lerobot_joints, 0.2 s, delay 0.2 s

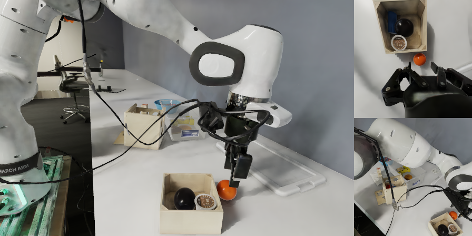R joints -11 25 -25 -102 14 122 -14, 530 -344 74, -3 5 -100, 47 88 3, 67. Camera 225 -662 366, 40 86 -32, 91 -41 3
{"j1.pos": -11.1, "j2.pos": 24.8, "j3.pos": -25.2, "j4.pos": -102.4, "j5.pos": 14.4, "j6.pos": 121.7, "j7.pos": -13.8, "grip.pos": 77}

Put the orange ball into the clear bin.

{"j1.pos": -11.6, "j2.pos": 26.7, "j3.pos": -24.2, "j4.pos": -103.8, "j5.pos": 15.6, "j6.pos": 124.9, "j7.pos": -14.3, "grip.pos": 76}
